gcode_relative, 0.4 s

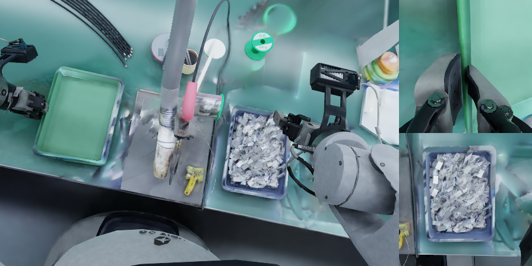R 393 -220 251, 59 1 -81, 2 -100 0, 109. L 360 316 40, 19 -37 -91, 2 -92 38, 3. Camera 143 33 859, 28 -10 -95, 19 -97 15

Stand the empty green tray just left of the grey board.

T1 G91 G1 X0.0 Y0.0 Z0.0 A0.0 B0.0 C0.0 S110.1
T2 G91 G1 X-0.5 Y0.2 Z-9.1 A0.0 B0.0 C0.0 S0.0
